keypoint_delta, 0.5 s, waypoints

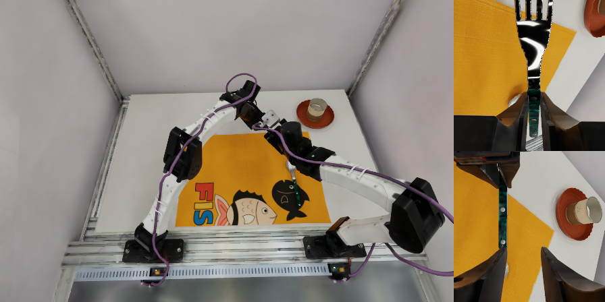R 190 720 539, -16 44 88, 73 -55 40, 37. L 139 785 637, 46 80 38, 69 -60 41, 12. Camera 916, -1 83 55, 100 1 0

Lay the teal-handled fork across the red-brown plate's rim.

R485522489506493506495491501 L499497500492506496509492506
